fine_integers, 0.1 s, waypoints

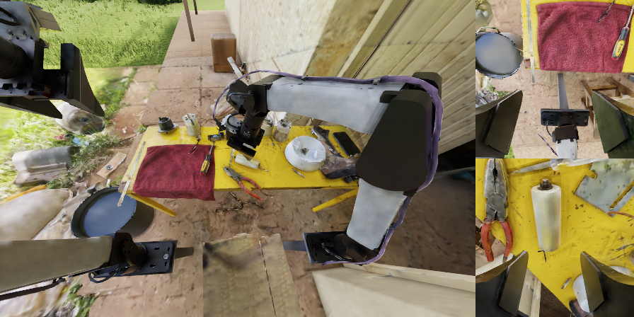R 326 -52 93, 10 15 -98, 90 -43 3, 67. L 278 356 323, 48 0 -88, 2 -100 1, 87. Camera 18 24 515, 54 -5 -84, -5 -100 2
32615,-5210,9299,-25825,-16330,-2635,6651,27790,35623,32331,30356,345,7698,8700

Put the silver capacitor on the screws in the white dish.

32312,-5086,9208,-25772,-16357,-2297,6558,27788,35621,32331,30356,345,7697,8700
